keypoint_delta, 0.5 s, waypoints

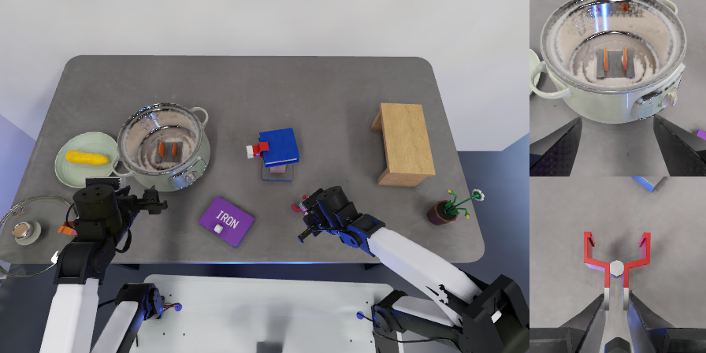R 130 807 246, -31 86 40, 79 -1 62, 16. L -290 651 260, -1 64 76, 100 0 1, 56. Camera 855, 0 91 41, 100 0 0

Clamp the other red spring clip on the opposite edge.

R543482539494459562459445547 L500500500505500500496500500
